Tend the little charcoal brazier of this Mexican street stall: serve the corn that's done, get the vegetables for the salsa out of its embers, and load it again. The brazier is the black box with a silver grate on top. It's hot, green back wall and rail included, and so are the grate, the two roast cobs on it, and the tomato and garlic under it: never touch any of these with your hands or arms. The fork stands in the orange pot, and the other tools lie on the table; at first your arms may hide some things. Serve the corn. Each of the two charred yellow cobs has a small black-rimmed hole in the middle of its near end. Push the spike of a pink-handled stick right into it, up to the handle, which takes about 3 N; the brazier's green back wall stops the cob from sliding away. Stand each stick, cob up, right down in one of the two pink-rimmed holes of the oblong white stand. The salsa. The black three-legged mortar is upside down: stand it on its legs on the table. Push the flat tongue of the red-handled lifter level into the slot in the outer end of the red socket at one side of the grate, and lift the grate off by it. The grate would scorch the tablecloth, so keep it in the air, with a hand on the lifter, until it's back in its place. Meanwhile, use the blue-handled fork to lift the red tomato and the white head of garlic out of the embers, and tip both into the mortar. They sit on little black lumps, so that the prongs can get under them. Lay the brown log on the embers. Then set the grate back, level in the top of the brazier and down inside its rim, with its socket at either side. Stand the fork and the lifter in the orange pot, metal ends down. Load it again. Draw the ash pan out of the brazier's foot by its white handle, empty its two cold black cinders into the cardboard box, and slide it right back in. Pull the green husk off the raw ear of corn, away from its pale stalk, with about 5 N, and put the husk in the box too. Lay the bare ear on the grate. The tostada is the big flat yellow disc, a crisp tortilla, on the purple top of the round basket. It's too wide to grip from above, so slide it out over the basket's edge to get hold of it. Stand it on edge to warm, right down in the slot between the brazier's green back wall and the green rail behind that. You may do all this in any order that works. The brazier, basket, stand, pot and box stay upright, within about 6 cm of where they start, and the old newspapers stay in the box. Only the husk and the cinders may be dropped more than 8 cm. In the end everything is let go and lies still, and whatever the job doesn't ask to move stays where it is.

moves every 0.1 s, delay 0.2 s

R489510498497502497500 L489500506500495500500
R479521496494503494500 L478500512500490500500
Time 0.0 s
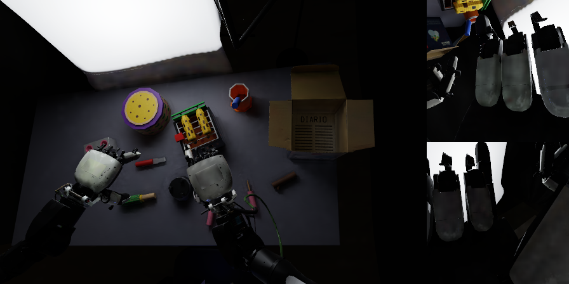C573 R458666272415551517511547413093 L411666268565576494525486596093

R464525491492501495500 L470500516500487501500
R468516491495498498500 L478500512500491501500
R467514492495499498500 L479500511500491500500
R470518495493503494500 L475500512500489500500
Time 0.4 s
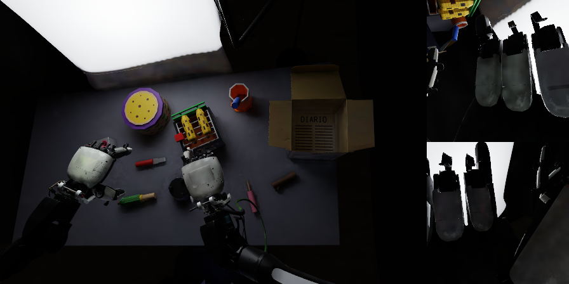C573 R453674270421559517509539408093 L404667272565576501514487598093

R463521493491503494500 L469500515500487501500
R456519490491501494500 L464500517500485501500
R456518491491501492500 L463499517500485500500
R462513494493501493500 L468499514501487500500
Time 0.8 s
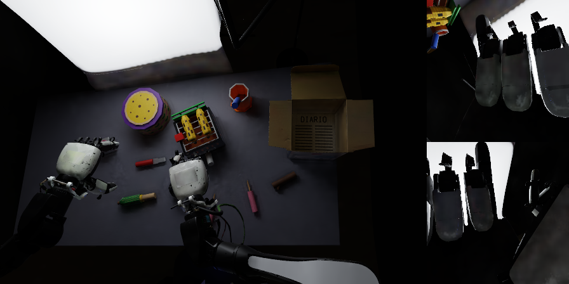C573 R447681269427567516507529405093 L396667275564576508502487599093

R462511493493501494500 L468500514501487500500
R466511493493502493500 L470500513500488501500
R468510494493502494500 L471501512500489501500
R474505496496500496500 L480500508500492500500
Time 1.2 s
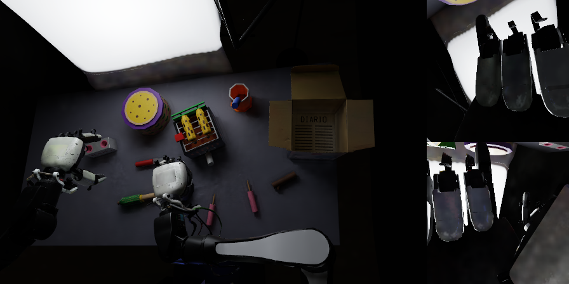C573 R434689265437578508505514401093 L383666281562576522482487598093

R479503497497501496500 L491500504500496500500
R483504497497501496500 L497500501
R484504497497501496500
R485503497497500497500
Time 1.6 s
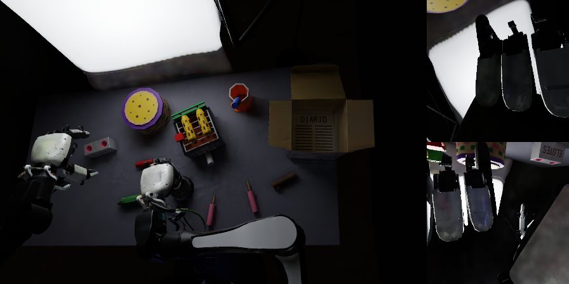C573 R427691263443582504503507400093 L376666283559576527473487595093

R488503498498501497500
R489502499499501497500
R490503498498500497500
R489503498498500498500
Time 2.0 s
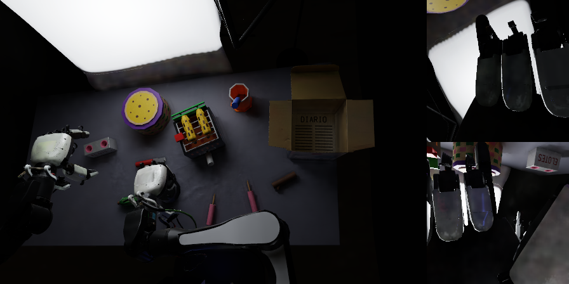C573 R423693261447585501501502400093 L376666283559576527473487595093

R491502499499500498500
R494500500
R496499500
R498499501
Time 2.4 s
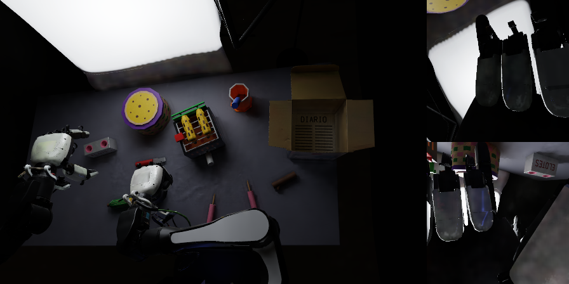C573 R421694260449586500500500400093 L376666283559576527473487595093

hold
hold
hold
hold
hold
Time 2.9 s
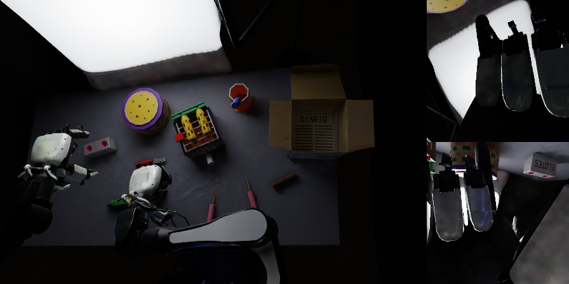C573 R420694260450587500500500400093 L376666283559576527473487595093

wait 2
R493502498500494500500
R487505497500487500500
R483506495499483501500
R484508495499483501500
R487509497499485500500
R488510497499486500500
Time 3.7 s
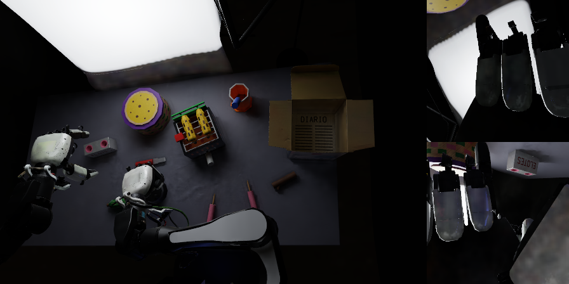C573 R414694259450586491518501402093 L376666283559576527473487595093

R493517498500492500500
R498523499500496500500
R502523499
R502520497
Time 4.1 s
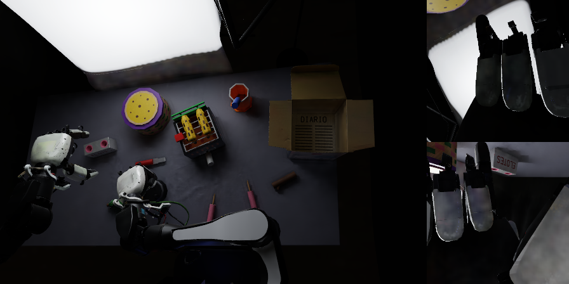C573 R410698259452586485533502406093 L376666283559576527473487595093

R501516499
R501515498
R501514498
R500512498
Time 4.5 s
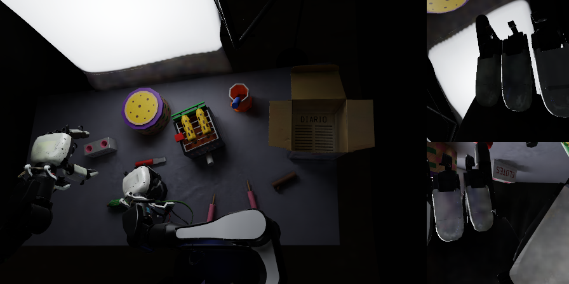C573 R410705259452586484534501406093 L376666283559576527473487595093

R500510498
R501510498
R501510498
R501508499
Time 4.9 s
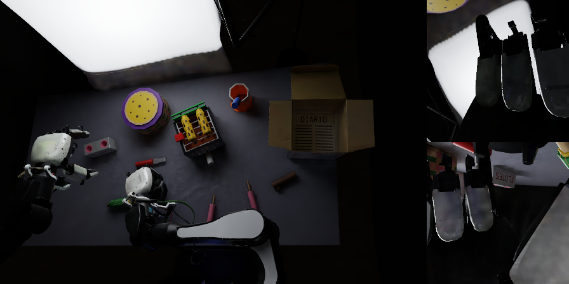C573 R410708259452586484534501406093 L376666283559576527473487595093

R501505499
R500503499
R500502499
R501502498
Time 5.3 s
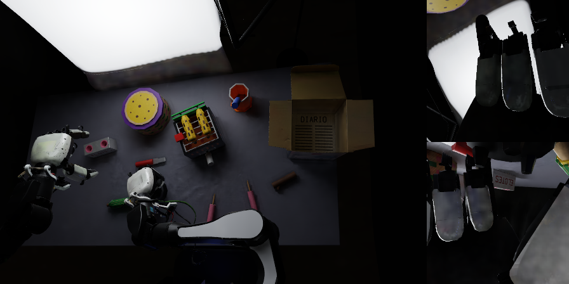C573 R410710259452586484534501406093 L376666283559576527473487595093

R501502499
hold
hold
R500500500500500500460
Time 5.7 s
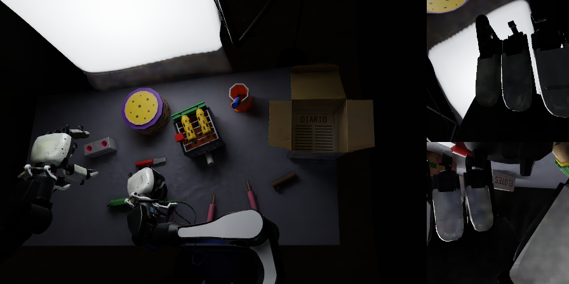C573 R410710258453586483534500406093 L376666283559576527473487595093

R500500500500500500460
R500500500500500500460
R500500500500500500460
R500500500500500500460
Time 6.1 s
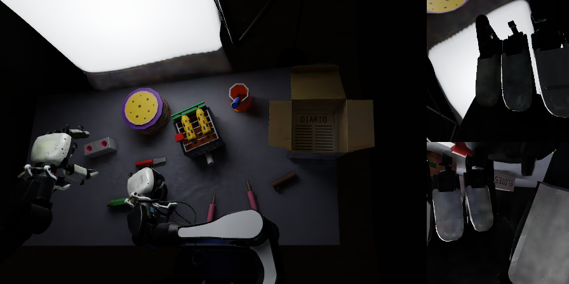C573 R410710259453586483534501406071 L376666283559576527473487595093

R500500500500500500460
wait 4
R501485499 L507500502499497494500
R502470499500501501490 L514501503497494487500
R500472501 L511500503498496490500
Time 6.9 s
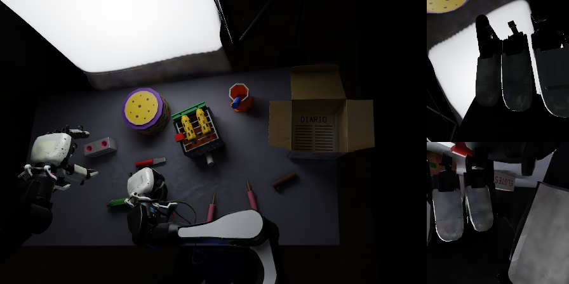C573 R410710258453587483534500406071 L376666283560575528472487595093

R505481504504503506490 L512500502497496489500
R514493499503506510490 L516501502496494486500
R520498496501508513490 L521501502495493483500
R521499495501508514490 L523500501495493484500
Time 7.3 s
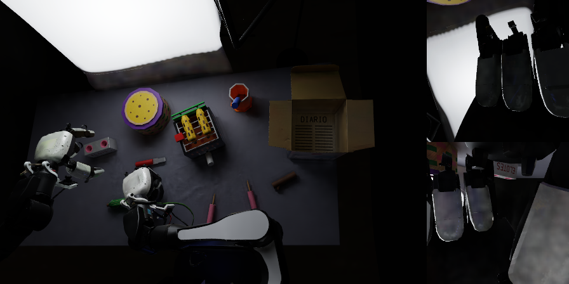C573 R411702258446583486531504405071 L381667284569566530464496593093

R516494499502507515490 L521498502494492484500
R511491501501507516490 L519497503494492484500
R506488506501506517490 L518495505495492483500
R505487510502506517490 L518494505495492484500
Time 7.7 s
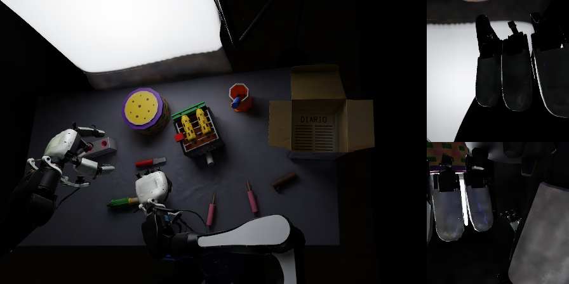C573 R415701257428569492520510402071 L390667285580550533455512589093

R505486513502506516490 L519493505494493484500
R506486514501506516490 L520493504494493484500
R509485515501506517490 L521494503494493483500
R513485515502506517490 L522495502494493484500
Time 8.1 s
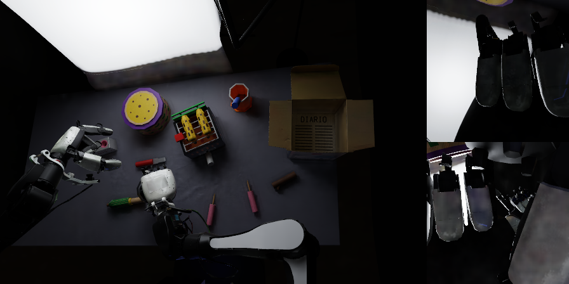C573 R415695260412548499509514401071 L397664287586533539451529582093

R517486514502506517490 L522494501493493484500
R518487513501505517490 L522493502493494485500
R518487512501504516490 L520490504493493485500
R518486512501504516490 L518488506493492484500
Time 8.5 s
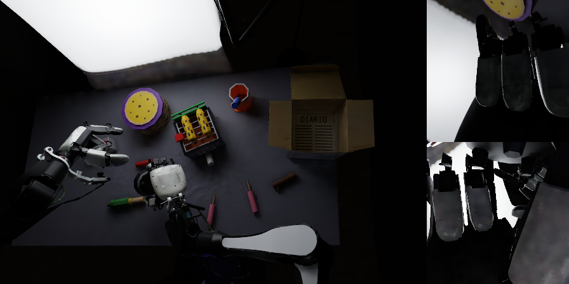C573 R417689264404526505499516401071 L405662287587518546451545575093

R517485513501503517490 L518486506493492484500
R516485514501502517490 L517486506493493485500
R515484516501501517490 L519490505493493484500
R515483518501501517490 L521493503493493484500
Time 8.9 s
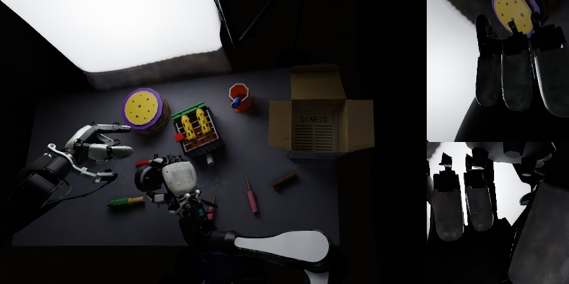C573 R422681268400496508492513401071 L413657290584502555457564564093

R517481520502501517490 L522502497492494484500
R518480521502500517490 L523509493492495484500
R520479523502500517490 L515509493495498492500
R521479524502500517490 L507504495
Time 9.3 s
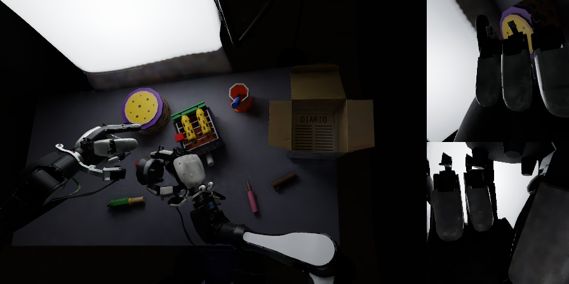C573 R426674273405470506490509401071 L421655291576488564468578553093

R520481524502499517490 L502499499
R517485523502499515490
R511491517501500509490
R506494514500499509490
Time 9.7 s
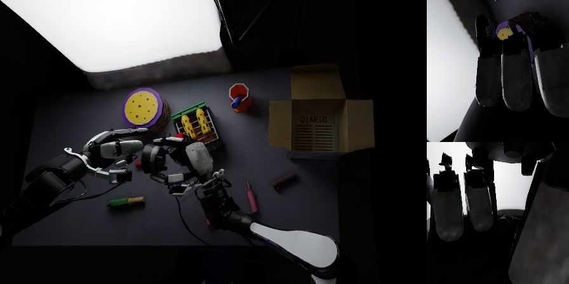C573 R432665280416446504491507401071 L423657290574487566471582550093

R503493512499497511490
R502496513500498510490
R502497510500499506490
R500498508500499506490
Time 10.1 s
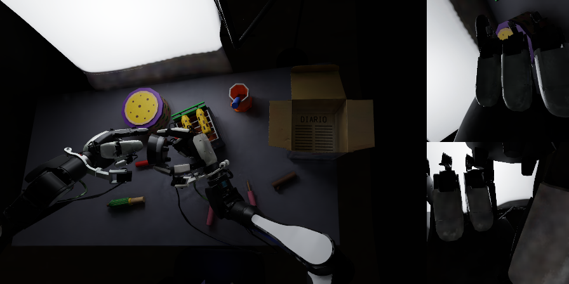C573 R435663285423436503493504400071 L423657290574487566471581550093

R500498507499498507490
R499498508499498507490
R499498508500498507490
R499498509500498507490
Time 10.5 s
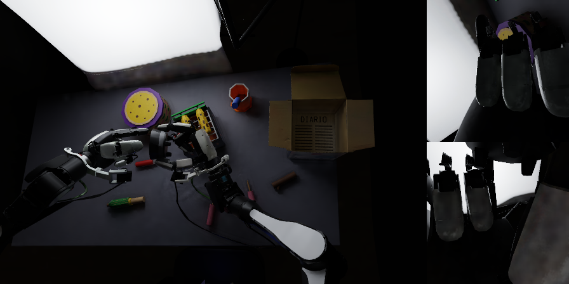C573 R436662288431428503495501400071 L423657290574487565471581550093

R499499506500499504490
R499499503
R499498501
R499497501
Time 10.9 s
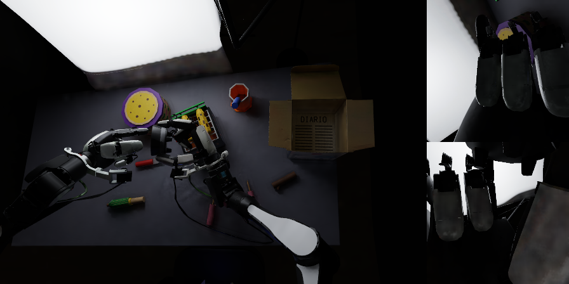C573 R436662291435424502498499400071 L423657290574487565471581550093

R499497501
R500497500
R500498500
hold
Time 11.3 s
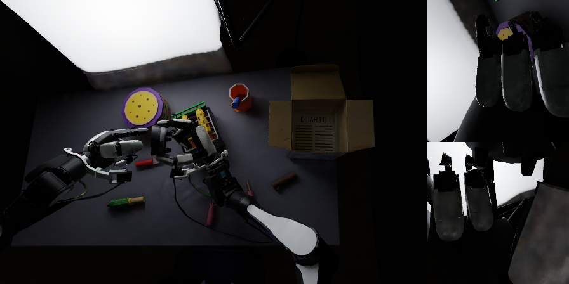C573 R435662291436424502498499400071 L423657290574487565471581550093

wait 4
L507503499
L513506499
L516507498
L510505497
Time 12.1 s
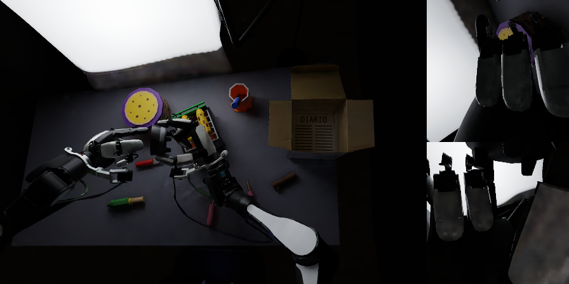C573 R435662291436423502498500400071 L423657290574486566470581550093

L507504498
L507504499
L507505500500500499500
L508505499
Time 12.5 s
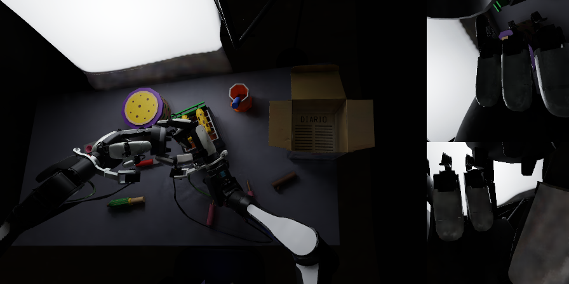C573 R435662291436423502498500400071 L428659290574486565471581550093

L507505499
L507505499
L506503499
L503502498
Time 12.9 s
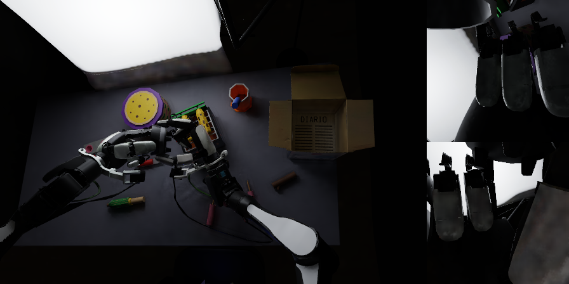C573 R435662291436423502498500400071 L431660290574485566472581551093

hold
hold
hold
hold
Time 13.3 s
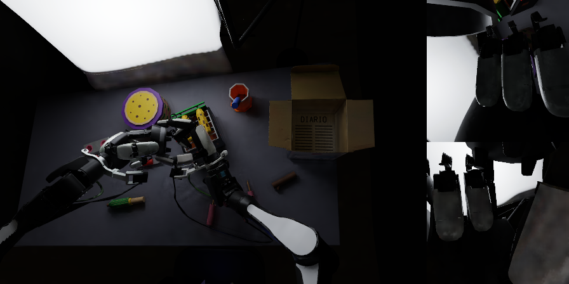C573 R435662291436423502498500400071 L432660289575485565472581551093

hold
L499501500500500500460
L499501500500500500460
L500500500500500500460
L500500500500500500460
L500500500500500500460
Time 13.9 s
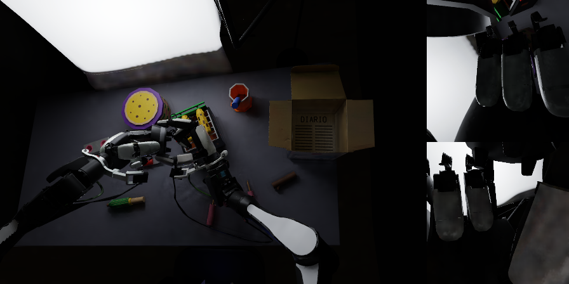C573 R435662291436423502498500400071 L432661289574485565472582551081

L500500500500500500460
hold
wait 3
R500499500500500500526
R500500500500500500526
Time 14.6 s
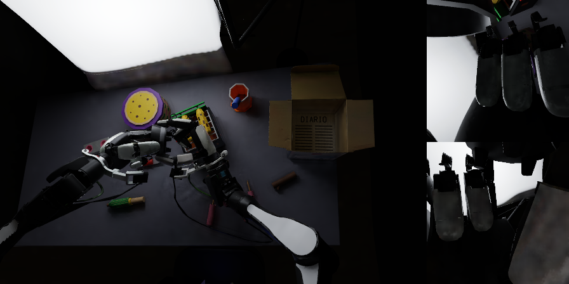C573 R435662291436423502498500400071 L432661289574485565472582551081

R500500500500500500523
R500501500500500500513
R500502500499500500508
R499502500499499500506
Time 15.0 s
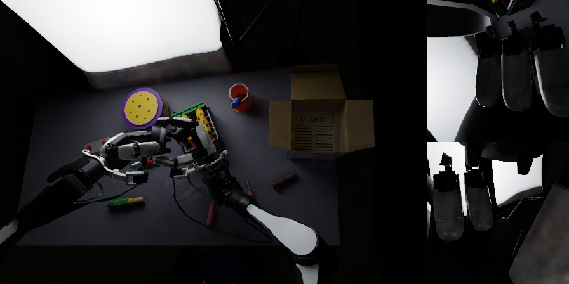C573 R436661291436423501497500400083 L432661289575486565471582550081

R499501499500499499505
R500501500500500499505
hold
hold
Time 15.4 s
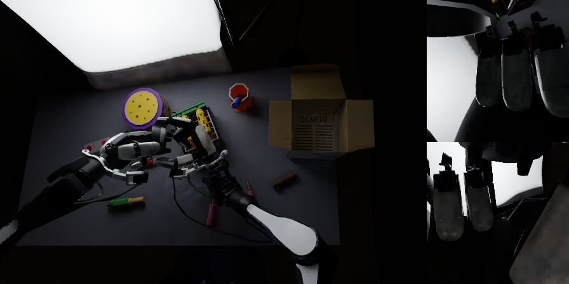C573 R435661291436423501498500400087 L432661289575486565471582550081

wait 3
R515505499 L495498501
R529510499 L490496501500501501490
R535513500 L487496502
R535503501500504498500 L497501506501502505490
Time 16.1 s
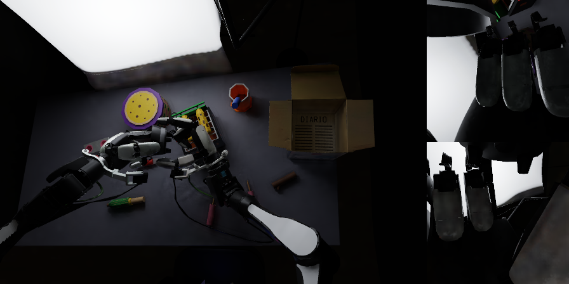C573 R437661290437422500500500400088 L432661289576486564472581551081

R532491497501505499500 L509507508503505509490
R532480494502505500500 L520509509504507510490
R532476492502505500500 L525509507503508510490
R534475493502505500500 L525510507503508510490
